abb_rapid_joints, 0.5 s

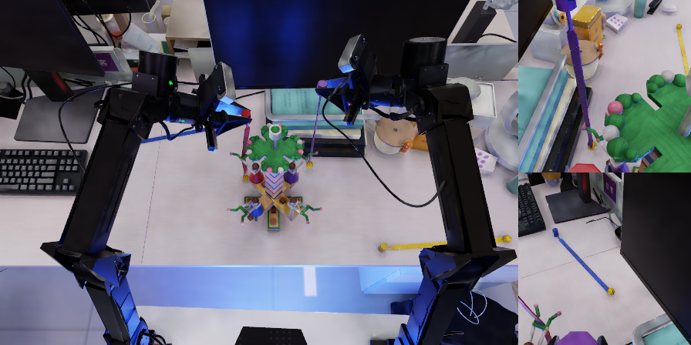R joints 7 116 132 -51 -55 -30, 473 -92 369, 34 87 -35, 93 -37 -3, 18. L joints -13 111 126 -61 54 43, 416 61 349, 18 -89 -43, -98 -20 0, 17. Camera 13 3 945, 43 4 -90, 4 -100 -3
T_ROB_R: MoveAbsJ [7.1,115.9,131.9,-51.4,-55.2,-30.1], vmax, fine, tool0;
T_ROB_R: g_MoveTo 17.5;
T_ROB_L: MoveAbsJ [-13.3,110.9,125.8,-60.7,53.9,42.6], vmax, fine, tool0;
T_ROB_L: g_MoveTo 17.4;

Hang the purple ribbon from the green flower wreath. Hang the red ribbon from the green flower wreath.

T_ROB_R: MoveAbsJ [8.3,112.8,126.3,-53.0,-59.2,-36.7], vmax, fine, tool0;
T_ROB_R: g_MoveTo 4.1;
T_ROB_L: g_MoveTo 3.4;
